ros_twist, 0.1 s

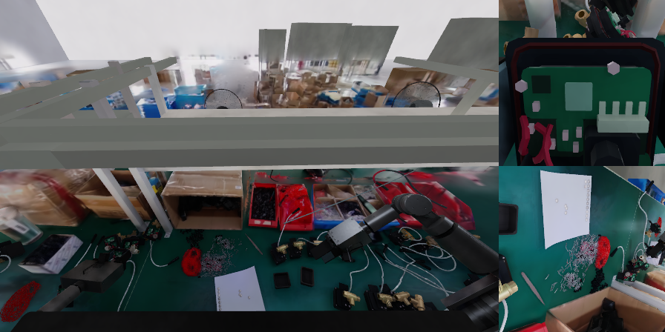R 318 -234 274, -22 74 -64, -19 61 77, 76. L 393 532 112, 87 -10 -48, -10 -99 3, 54. Base. Camera 71 -2 837, 78 0 -62, 0 -100 0

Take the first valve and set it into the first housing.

right_twist: {linear: {x: -0.007, y: 0.005, z: 0.042}, angular: {x: 0.24, y: -0.06, z: 0.01}}
right_gripper: {position: 0.076}
left_twist: {linear: {x: -0.003, y: -0.022, z: 0.050}, angular: {x: -0.19, y: -0.16, z: 0.15}}
left_gripper: {position: 0.041}
cmd_vel: {linear: {x: 0.000, y: 0.000}, angular: {z: 0.00}}
